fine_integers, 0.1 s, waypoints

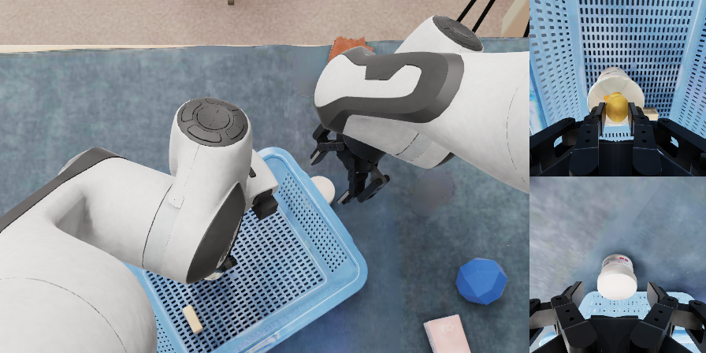R 396 -48 72, -27 33 -91, -77 -63 0, 72. L 242 133 112, -19 10 -98, -77 -64 8, 25. Camera 81 20 891, 35 5 -94, 13 -99 0
39552,-4811,7206,-26172,12387,5810,7171,24170,13302,11183,-28112,13298,3323,2516

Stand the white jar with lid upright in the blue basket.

39373,-4835,7525,-26161,12460,5762,7193,24366,13066,11308,-28211,13440,3321,21
